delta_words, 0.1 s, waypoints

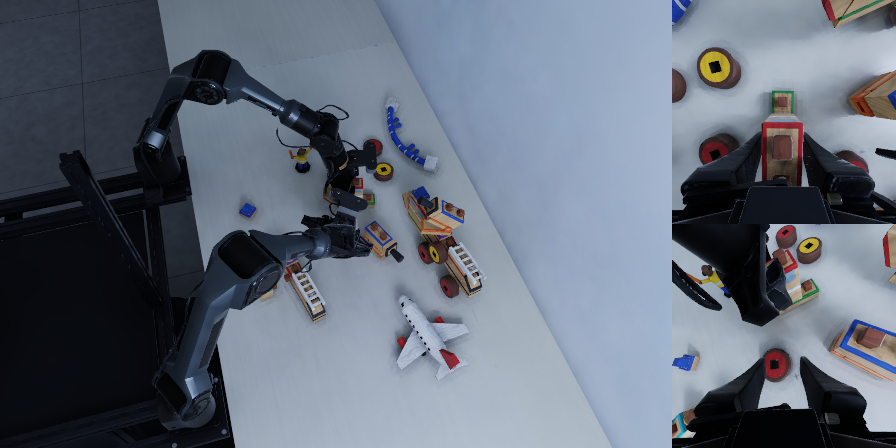R 1 1077 707, -3 79 62, 91 27 -30, 45. L 31 1086 824, 25 97 1, 3 0 -100, 48. Camera 1129, 0 83 56, 100 0 0

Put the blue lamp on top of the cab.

R right 1 up 2 tipaway 0 open 1 L left 11 up 34 near 2 tipaway 0 open 1
